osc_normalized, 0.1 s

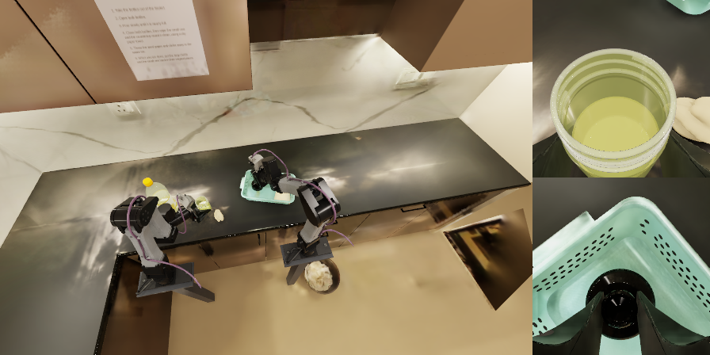R 374 -141 89, 67 47 -57, 56 -83 -1, 25. L 297 141 35, 55 -82 -17, -83 -56 2, 61. Camera -233 -82 971, 57 -10 -82, -18 -98 0

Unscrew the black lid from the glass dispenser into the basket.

[-0.001, -0.002, -0.018, 0.001, -0.003, -0.017, 1.00, -0.001, -0.002, 0.003, 0.000, 0.000, 0.000, 0.54]
